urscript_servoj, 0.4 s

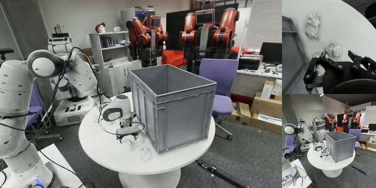R joints -16 25 0 -132 3 158 -75, 499 -151 53, 0 0 -100, -83 56 -1, 86. Camera 57 -757 742, 64 65 -41, 68 -73 -7
servoj([-0.2763, 0.4386, -0.0067, -2.3001, 0.0498, 2.7495, -1.3056])
rq_move(1)

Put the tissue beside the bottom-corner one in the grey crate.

servoj([-0.2836, 0.5299, -0.0001, -2.2500, 0.0556, 2.7931, -1.3134])
